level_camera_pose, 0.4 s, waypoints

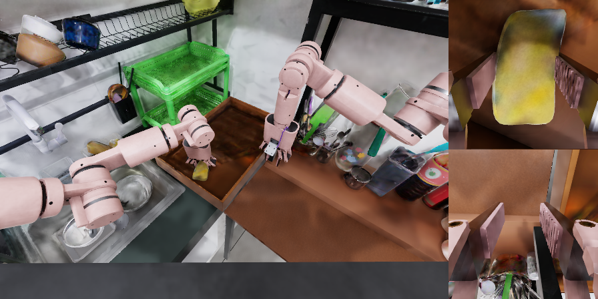R 178 516 418, 10 99 14, -80 0 59, 35. L -75 645 478, 4 98 21, 99 -1 -14, 51. Base. Camera 711, 2 75 67, 100 -2 0
R544629354510599514420500559035 L481661369504598521599499486051 B500500500

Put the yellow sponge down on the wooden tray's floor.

R545629354511599513420501560036 L481661369504598521599499486070
